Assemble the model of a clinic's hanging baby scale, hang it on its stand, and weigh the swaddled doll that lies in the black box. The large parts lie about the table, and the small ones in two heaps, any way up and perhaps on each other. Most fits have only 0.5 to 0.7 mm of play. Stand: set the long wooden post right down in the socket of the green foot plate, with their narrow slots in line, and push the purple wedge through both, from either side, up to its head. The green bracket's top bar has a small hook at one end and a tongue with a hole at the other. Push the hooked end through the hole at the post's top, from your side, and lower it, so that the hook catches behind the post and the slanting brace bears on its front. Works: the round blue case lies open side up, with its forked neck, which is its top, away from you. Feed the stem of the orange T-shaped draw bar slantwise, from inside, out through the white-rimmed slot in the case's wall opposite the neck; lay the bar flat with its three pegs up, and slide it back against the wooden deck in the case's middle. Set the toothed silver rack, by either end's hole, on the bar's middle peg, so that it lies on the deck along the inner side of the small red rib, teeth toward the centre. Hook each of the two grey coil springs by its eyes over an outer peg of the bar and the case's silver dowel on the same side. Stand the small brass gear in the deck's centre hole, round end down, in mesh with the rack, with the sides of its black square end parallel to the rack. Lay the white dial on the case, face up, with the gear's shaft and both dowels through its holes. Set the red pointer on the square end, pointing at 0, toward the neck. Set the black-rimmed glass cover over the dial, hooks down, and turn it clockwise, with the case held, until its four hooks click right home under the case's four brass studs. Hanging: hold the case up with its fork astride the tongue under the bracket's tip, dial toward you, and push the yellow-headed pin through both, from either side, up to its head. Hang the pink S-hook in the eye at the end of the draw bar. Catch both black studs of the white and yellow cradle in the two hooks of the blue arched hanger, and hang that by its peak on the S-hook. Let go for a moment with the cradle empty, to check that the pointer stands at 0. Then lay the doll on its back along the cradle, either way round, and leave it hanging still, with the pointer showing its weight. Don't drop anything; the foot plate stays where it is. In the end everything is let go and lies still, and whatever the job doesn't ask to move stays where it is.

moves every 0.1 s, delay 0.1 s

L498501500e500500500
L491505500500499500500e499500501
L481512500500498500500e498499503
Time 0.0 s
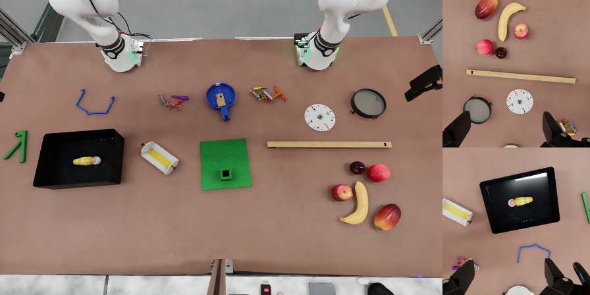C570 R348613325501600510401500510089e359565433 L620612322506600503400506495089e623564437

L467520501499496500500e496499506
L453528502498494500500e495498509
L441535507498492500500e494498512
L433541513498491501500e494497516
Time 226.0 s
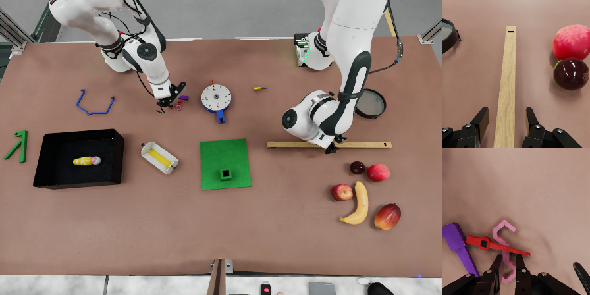C570 R431733391500600499448499415020e385570431 L626724334577564499498500400050e595585407

R489475479
R483473465
R476483450
R471494440
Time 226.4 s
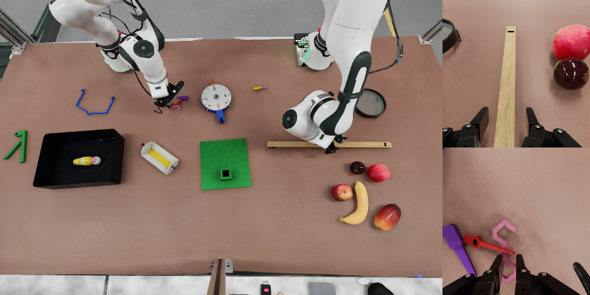C570 R429727386500600498447498415020e381568434 L626724334577564499498500400050e595585407

R474511446
R479523455
R488530472503499500490
R496532483503499500490
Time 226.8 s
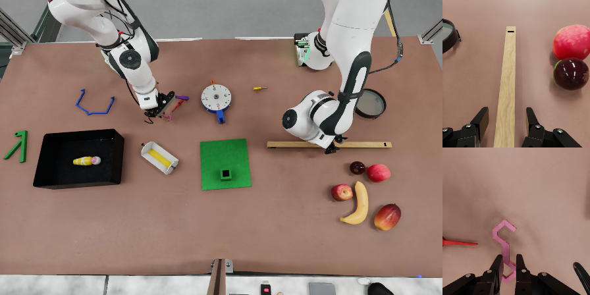C570 R421725372500600497447497415020e378568431 L626724334577564499498500400050e595585407

R500527490503499499490
R501521492
R500515492
R500511492
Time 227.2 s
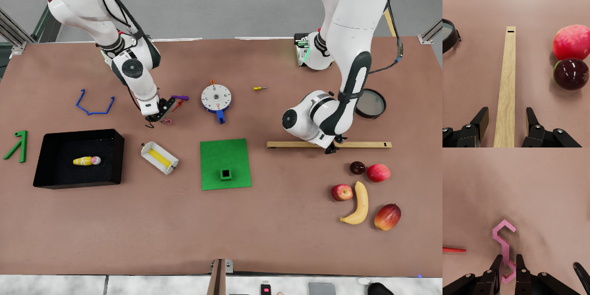C570 R421731370499600498447498415020e381571425 L626724334577564499498500400050e595585407

R499509493
R499509493
R499509494
R499509494
R499508494
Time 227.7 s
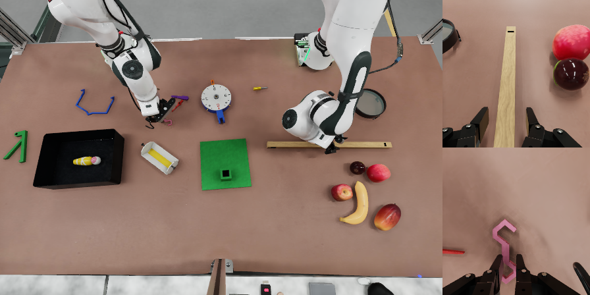C570 R421731370499600499447498415020e382572424 L626724334577564499498500400050e595585407

R500507496
R501504498
R502502500
R502500502
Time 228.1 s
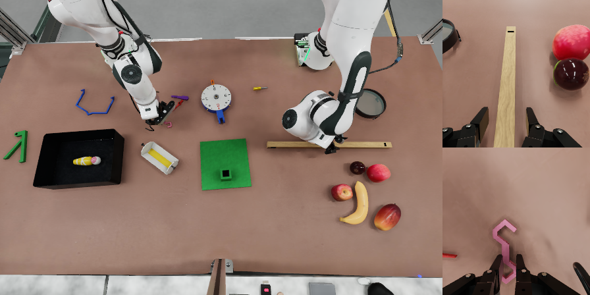C570 R420733368500600500447500415020e383573422 L626724334577564499498500400050e595585407

R501500502
R501500502
R500500502
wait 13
R499500501500500500514
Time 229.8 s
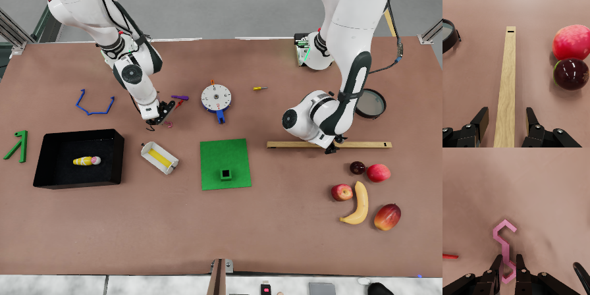C570 R421733368500600500448500415020e383573422 L626724334577564499498500400050e595585407

R499500501500500500509
R499500501500500500509
hold
R501498499
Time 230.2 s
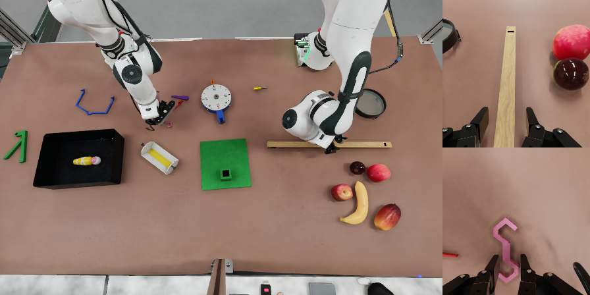C570 R420734369500600500448500415030e383573422 L626724334577564499498500400050e595585407

R502498498
R502498498
R502498498
R501498498
R501498499
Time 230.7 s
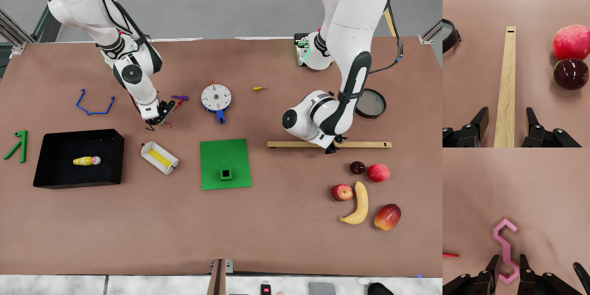C570 R421734369500600500448500415029e383573422 L626724334577564499498500400050e595585407

R500498499
R500498499
R500498499
R500497499
R501493499
R501488499
R502478500500504500500
R502469503500509501500
R504461509501519501500
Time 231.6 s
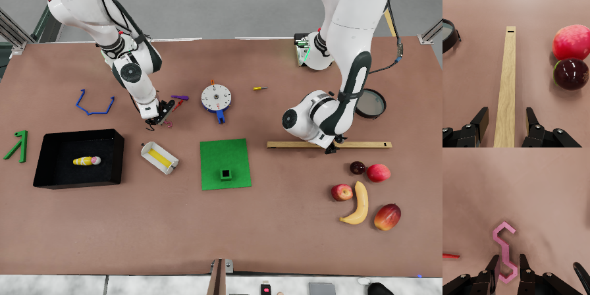C570 R421731368501600499447500415029e382572424 L626724334577564499498500400050e595585407

R507456514501527501500
R511458521501536501500
R514463527501542501500
R515472533501547501500
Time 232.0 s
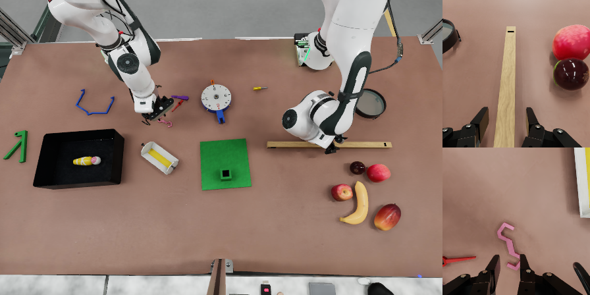C570 R424720369500600499427500432029e377568432 L626724334577564499498500400050e595585407

R516480535501548500500
R517488536501549500500
R518493536501549501500
R518498535501550501500
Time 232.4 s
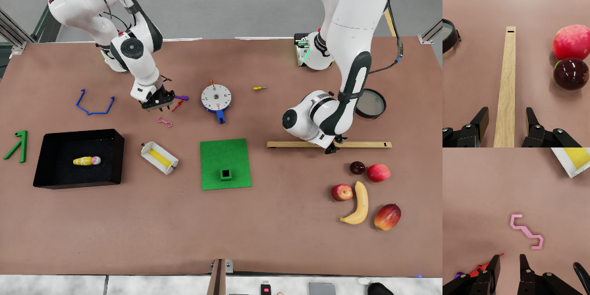C570 R430714376501600499404500473029e374565440 L626724334577564499498500400050e595585407

R519501534501550501500
R518505533501549501500
R517507531501549500500
R515512528500547500500
